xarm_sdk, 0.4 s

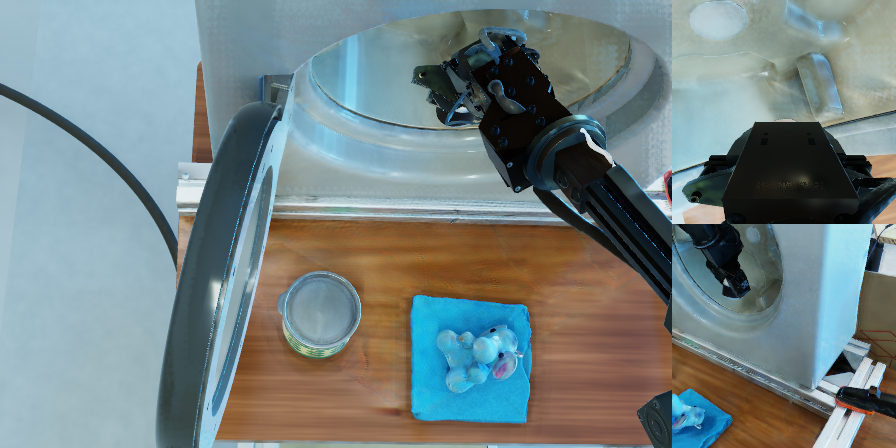R 344 103 159, 42 -3 -91, -26 -96 -9, 30. Camera -3 251 829, 33 -7 -94, 2 -100 8
arm.set_servo_cartesian([343.6, 103.0, 159.4, -174.4, -24.0, -17.4])
arm.set_gripper_position(517)

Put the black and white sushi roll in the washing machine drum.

arm.set_servo_cartesian([370.0, 115.0, 146.9, -173.9, -24.3, -15.0])
arm.set_gripper_position(0)
